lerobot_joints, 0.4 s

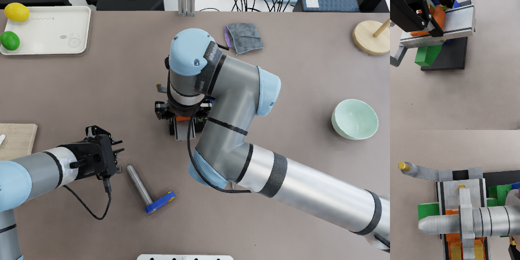R joints 32 -39 83 -92 112 65, 475 6 130, 3 5 -100, 4 -100 -5, 68. L joints -21 -101 -110 -130 -81 6, 400 181 125, 45 -36 -82, -89 -20 -40, 18. Camera 211 -16 774, 34 -2 -94, 0 -100 1
{"right_j1.pos": 32.5, "right_j2.pos": -38.7, "right_j3.pos": 83.5, "right_j4.pos": -91.5, "right_j5.pos": 111.6, "right_j6.pos": 65.2, "right_grip.pos": 78, "left_j1.pos": -21.4, "left_j2.pos": -100.9, "left_j3.pos": -110.4, "left_j4.pos": -130.4, "left_j5.pos": -81.4, "left_j6.pos": 5.6, "left_grip.pos": 21}

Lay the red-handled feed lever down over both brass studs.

{"right_j1.pos": 35.1, "right_j2.pos": -51.6, "right_j3.pos": 109.1, "right_j4.pos": -85.0, "right_j5.pos": 116.7, "right_j6.pos": 93.2, "right_grip.pos": 77, "left_j1.pos": -21.4, "left_j2.pos": -100.9, "left_j3.pos": -110.4, "left_j4.pos": -130.4, "left_j5.pos": -81.4, "left_j6.pos": 5.6, "left_grip.pos": 21}
